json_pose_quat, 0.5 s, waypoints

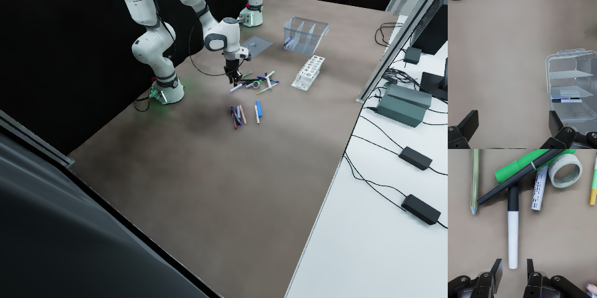R 306 -297 64, 3 -1 -100, 96 -29 3, 34. L 550 524 478, -1 7 -100, -7 -99 -7, 88. Camera 854 -1146 862, -34 44 -83, 83 55 -6
{"right": {"position": [0.306, -0.297, 0.064], "rotation": [0.013, 0.803, 0.595, 0.007], "gripper": 0.034}, "left": {"position": [0.550, 0.524, 0.478], "rotation": [0.035, -0.999, 0.037, 0.007], "gripper": 0.088}}

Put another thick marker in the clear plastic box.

{"right": {"position": [0.303, -0.296, 0.020], "rotation": [0.001, 0.806, 0.593, -0.001], "gripper": 0.035}}
